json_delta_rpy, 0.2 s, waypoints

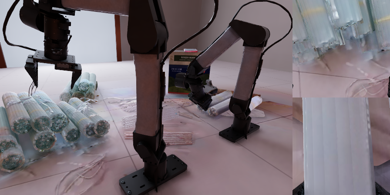R 229 -257 29, 12 -56 -82, -98 5 -18, 54. L 271 408 241, 27 15 -95, -17 -96 -20, 93. Camera -311 456 383, 78 -52 -34, -55 -83 0

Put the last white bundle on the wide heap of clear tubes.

{"right": {"position": {"x": 0.8, "y": -0.2, "z": 2.8}, "rotation": {"roll": 0.0, "pitch": -0.5, "yaw": 0.0}, "grip": 0.71}, "left": {"position": {"x": 0.3, "y": 0.0, "z": 0.0}, "rotation": {"roll": 0.0, "pitch": 0.1, "yaw": 0.0}, "grip": 1.00}}
